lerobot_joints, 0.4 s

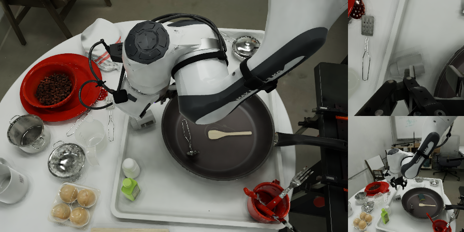R joints -6 40 3 -103 -28 146 -89, 669 -68 118, 10 -24 -97, -94 -33 -2, 49. Camera 557 303 785, 6 -45 -89, -99 -13 -1
{"j1.pos": -6.4, "j2.pos": 39.6, "j3.pos": 3.5, "j4.pos": -103.3, "j5.pos": -28.1, "j6.pos": 146.1, "j7.pos": -89.2, "grip.pos": 55}

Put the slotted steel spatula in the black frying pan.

{"j1.pos": -7.1, "j2.pos": 51.5, "j3.pos": 4.6, "j4.pos": -83.7, "j5.pos": -25.5, "j6.pos": 139.4, "j7.pos": -93.8, "grip.pos": 55}
